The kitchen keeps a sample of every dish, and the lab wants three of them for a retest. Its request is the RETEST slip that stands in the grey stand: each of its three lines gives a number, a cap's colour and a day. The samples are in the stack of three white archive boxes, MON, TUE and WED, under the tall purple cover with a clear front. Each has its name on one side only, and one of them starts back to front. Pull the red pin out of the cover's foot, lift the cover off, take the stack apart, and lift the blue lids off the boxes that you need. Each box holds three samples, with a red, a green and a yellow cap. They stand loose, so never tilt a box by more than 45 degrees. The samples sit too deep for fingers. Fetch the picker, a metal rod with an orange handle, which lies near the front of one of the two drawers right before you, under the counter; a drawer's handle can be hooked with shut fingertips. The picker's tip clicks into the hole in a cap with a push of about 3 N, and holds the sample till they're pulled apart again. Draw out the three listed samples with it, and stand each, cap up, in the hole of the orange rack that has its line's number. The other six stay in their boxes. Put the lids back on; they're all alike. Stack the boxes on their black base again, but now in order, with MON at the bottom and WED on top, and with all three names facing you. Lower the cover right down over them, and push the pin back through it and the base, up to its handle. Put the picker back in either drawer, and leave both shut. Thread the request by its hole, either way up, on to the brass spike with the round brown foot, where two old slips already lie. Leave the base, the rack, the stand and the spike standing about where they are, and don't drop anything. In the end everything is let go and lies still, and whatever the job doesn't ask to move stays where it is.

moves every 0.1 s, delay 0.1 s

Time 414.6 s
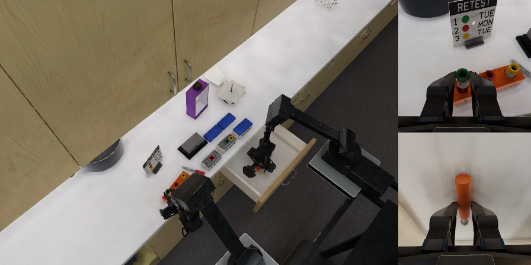C559 R585854415521595523427499569018 L468797359448543574582499558019

R504499500
R503500500
hold
R501499500500500500514
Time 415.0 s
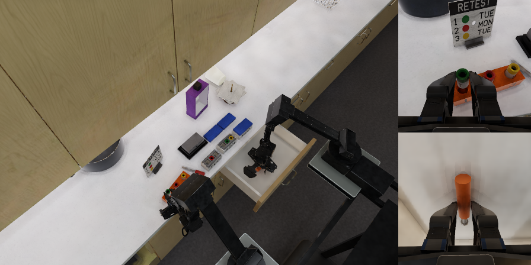C559 R586853415522595523427500569018 L468797359448543574582499558019

R501499500500500500514
R499499500499500500510
hold
R498490501
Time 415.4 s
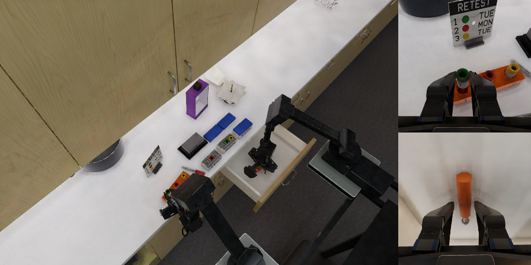C559 R587853415523595522428501569031 L468797359448543574582499558019

R497481501
R495459501
R494442501
R494430501
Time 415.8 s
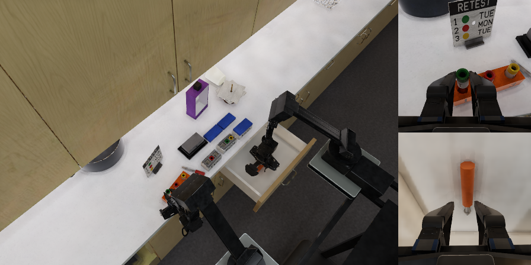C559 R588842415523595522427502568031 L468797359448543574582499558019

R496425500
R507442478501502502469
R517462457501502502469
R524482439500499501482
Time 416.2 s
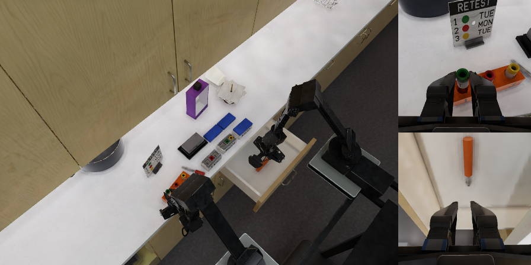C559 R591822409524595522429501571000 L468797359448543574582499558019

R525492433
R526497434
R526499437500497501500
R519499452
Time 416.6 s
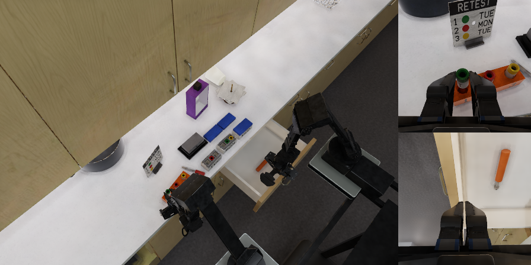C559 R600820386523595523429500570000 L468797359448543574582499558019

R514500465
R508500483
R503500492
R501500497
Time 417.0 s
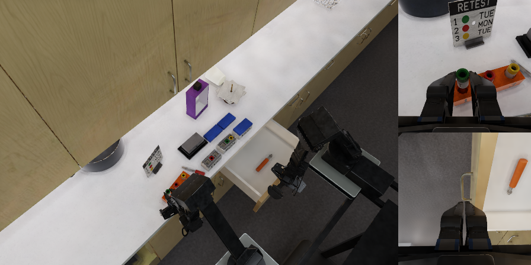C559 R604820378522595524428500569000 L468797359448543574582499558019

R500500498
R500500498
R500500498
hold
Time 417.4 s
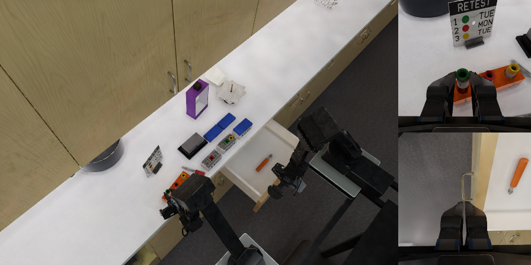C559 R604820378522595524428500569000 L468797359448543574582499558019

hold
hold
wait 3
R501510500499502499500 L501503498
R500520500498504498500 L500507497
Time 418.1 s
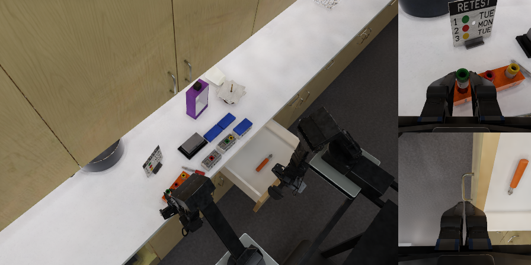C559 R604820378522595523428500569000 L468797359448543574582499558019

R499529501497505498500 L501510497
R496534502497506498500 L500511498
R492526506498504499500 L499511499
R488516510 L499511498
